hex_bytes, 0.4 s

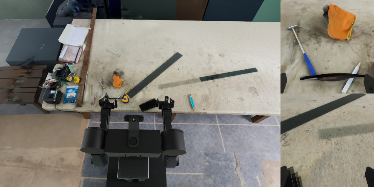R 201 1190 630, 0 35 94, 100 1 0, 99. L -255 1198 636, 2 37 93, 100 1 -2, 99. Camera 1278, 0 87 50, 100 0 0

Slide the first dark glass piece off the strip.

8348339726B16C38E60277F87E77F5800800800027
